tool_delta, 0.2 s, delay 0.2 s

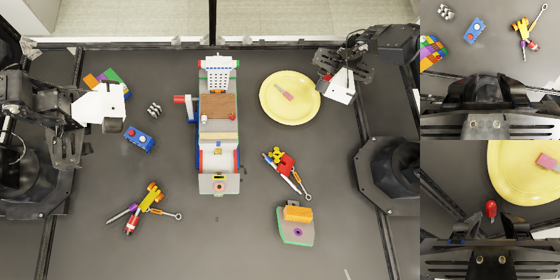R 344 646 403, 6 98 17, -91 -2 41, 40. L -255 501 163, 1 100 0, 20 0 -98, 39. Camera 684, -1 95 32, 100 1 0

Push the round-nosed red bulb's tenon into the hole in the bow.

R503500520500500499500 L500500500500500500499
